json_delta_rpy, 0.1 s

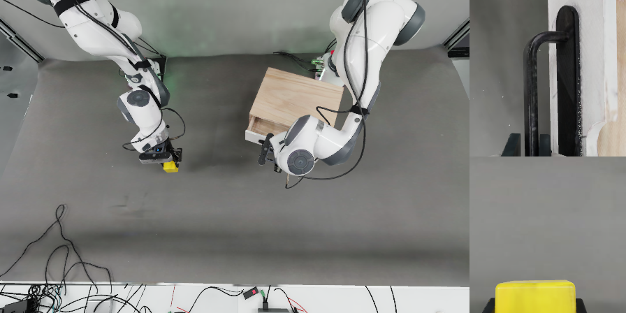R 524 -285 136, 32 0 -95, 3 -100 1, 52. L 493 183 154, -41 0 -91, -86 33 39, 13. Camera 823 27 1040, -34 -4 -94, 0 100 -4

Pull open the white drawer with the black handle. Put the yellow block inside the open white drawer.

{"right": {"position": {"x": -0.8, "y": 3.2, "z": 4.0}, "rotation": {"roll": 0.1, "pitch": -0.1, "yaw": -0.2}, "grip": 0.14}, "left": {"position": {"x": 5.0, "y": -1.8, "z": -0.4}, "grip": 0.00}}
